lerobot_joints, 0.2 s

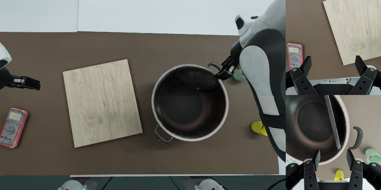R joints 5 25 4 -59 1 75 -45, 620 -297 320, -16 3 -99, 81 -57 -15, 58. L joints -5 0 0 -91 0 90 5, 553 406 338, -4 1 -100, -10 -100 0, 87. Camera 458 10 879, 12 -2 -99, 0 -100 2
{"right_j1.pos": 5.4, "right_j2.pos": 24.7, "right_j3.pos": 3.6, "right_j4.pos": -59.0, "right_j5.pos": 1.3, "right_j6.pos": 75.4, "right_j7.pos": -44.9, "right_grip.pos": 66, "left_j1.pos": -4.9, "left_j2.pos": 0.1, "left_j3.pos": 0.4, "left_j4.pos": -91.4, "left_j5.pos": 0.1, "left_j6.pos": 90.2, "left_j7.pos": 4.9, "left_grip.pos": 99}

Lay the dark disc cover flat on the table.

{"right_j1.pos": 5.5, "right_j2.pos": 32.1, "right_j3.pos": 5.9, "right_j4.pos": -50.0, "right_j5.pos": 2.3, "right_j6.pos": 73.4, "right_j7.pos": -54.0, "right_grip.pos": 66, "left_j1.pos": -4.9, "left_j2.pos": 0.1, "left_j3.pos": 0.4, "left_j4.pos": -91.4, "left_j5.pos": 0.1, "left_j6.pos": 90.2, "left_j7.pos": 4.9, "left_grip.pos": 99}
